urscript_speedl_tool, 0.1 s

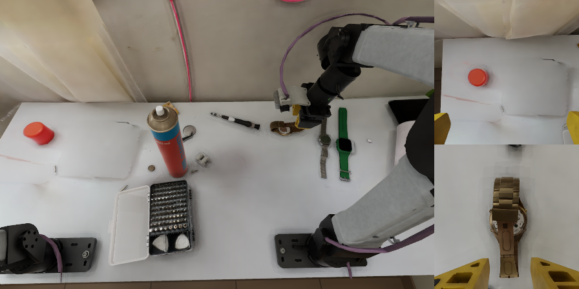R 232 472 325, -17 99 2, -1 -2 100, 32. L -425 234 262, 0 89 46, 100 0 0, 94. Camera 541, 1 89 45, 100 -1 0

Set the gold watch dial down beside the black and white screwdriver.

speedl(in_tool([0.000, -0.020, 0.028, 0.10, -0.01, 0.04]), a=5) # right
rq_move(165) # right
speedl(in_tool([0.000, 0.000, 0.000, 0.00, 0.00, 0.00]), a=5) # left
rq_move(0) # left
